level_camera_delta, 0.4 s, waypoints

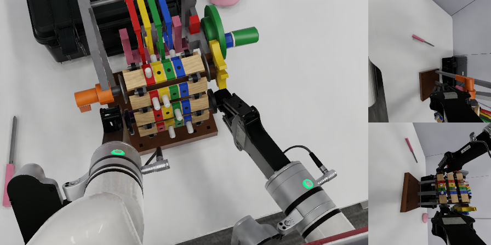R 57 655 267, -53 16 84, -4 -99 17, 17. L -89 650 228, -9 78 62, -21 -62 76, 19. Camera 822, 0 94 34, 100 0 0

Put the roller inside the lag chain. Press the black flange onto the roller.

R494500498500500500485 L506500502500499499486
